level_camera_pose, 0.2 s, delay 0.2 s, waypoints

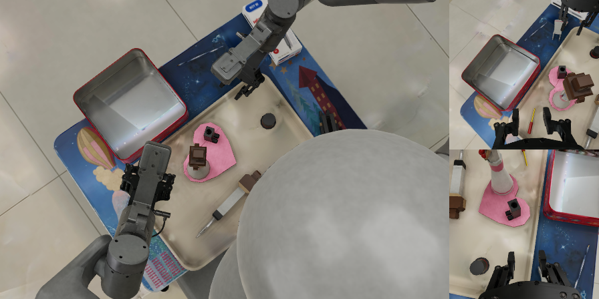R 17 1127 313, -40 81 -43, -77 -4 64, 34. L -136 1025 127, 4 74 67, 97 14 -22, 35. Camera 1241, 0 99 16, 100 0 0
R504782328460581457423496564034 L466756282504574567597514478035

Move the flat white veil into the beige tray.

R502792343485597479417499556032 L464778283505594532591509460035
